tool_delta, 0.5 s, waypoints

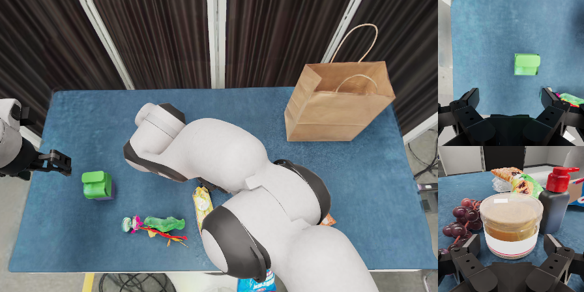R 29 829 240, 80 36 -48, -51 -1 -86, 85. L -403 617 193, 0 100 -1, 99 0 11, 85. Camera 857, -2 92 38, 100 2 0

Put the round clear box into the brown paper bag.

R508500506501500500500 L500500500
